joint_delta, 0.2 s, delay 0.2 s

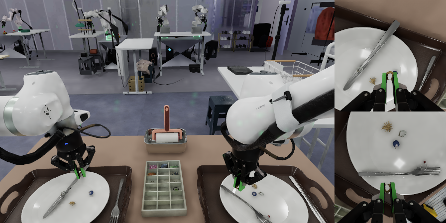R joints 0 -14 25 -144 11 129 70, 393 -214 85, 0 1 -100, -79 -61 0, 14. L joints -10 -12 -3 -145 -9 136 -27, 445 291 85, 5 -7 -100, 35 -93 8, 14. Camera -99 -4 572, 90 1 -44, 1 -100 -1

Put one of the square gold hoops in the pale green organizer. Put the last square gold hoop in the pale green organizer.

R555637566638420487491486 L500500500500500500500486
